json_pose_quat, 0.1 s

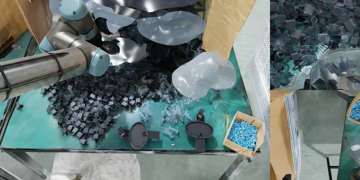R 372 -542 411, 47 -1 -88, 2 100 0, 88. L 695 205 102, 30 -8 -95, 46 89 7, 31. Camera -1 -4 842, 56 7 -82, 4 -100 -5
{"right": {"position": [0.372, -0.542, 0.411], "rotation": [0.243, 0.009, 0.970, -0.004], "gripper": 0.088}, "left": {"position": [0.695, 0.205, 0.102], "rotation": [0.159, 0.239, 0.958, -0.002], "gripper": 0.031}}

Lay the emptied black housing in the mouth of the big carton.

{"left": {"position": [0.717, 0.184, 0.093], "rotation": [0.198, 0.123, 0.972, -0.007], "gripper": 0.000}}
